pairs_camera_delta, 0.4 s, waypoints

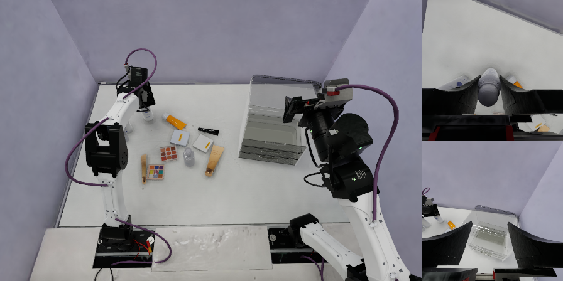R 250 -117 664, -11 -88 46, 99 -11 3, 86. L -295 -163 1077, -23 -19 96, 94 -29 17, 44. Camera 940, 1 -52 -85

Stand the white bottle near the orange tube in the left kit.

R: position x=+0 y=+0 z=+0 | L: position x=-4 y=+7 z=+8 rotation rx=-0.2 ry=-1.3 rz=-0.9 grip=-44
